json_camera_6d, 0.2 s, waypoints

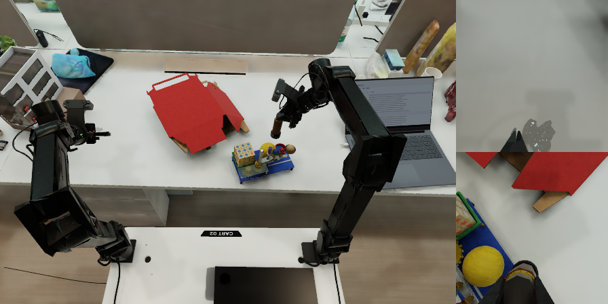R 172 -118 888, -56 27 78, 32 -80 51, 22. L -429 -62 861, 0 -14 99, 100 1 1, 0. Camera 869, 2 -53 -85
{"right": {"position": [0.172, -0.118, 0.888], "rotation": [-0.764, -0.537, -0.357, 0.323, -0.798, 0.508], "gripper": 0.022}, "left": {"position": [-0.429, -0.062, 0.861], "rotation": [0.013, -0.991, -0.136, 1.000, 0.012, 0.007], "gripper": 0.000}}

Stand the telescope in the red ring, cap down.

{"right": {"position": [0.201, -0.097, 0.893], "rotation": [-0.757, -0.517, -0.399, 0.302, -0.819, 0.488], "gripper": 0.008}, "left": {"position": [-0.429, -0.062, 0.862], "rotation": [0.013, -0.990, -0.141, 1.000, 0.013, 0.003], "gripper": 0.000}}
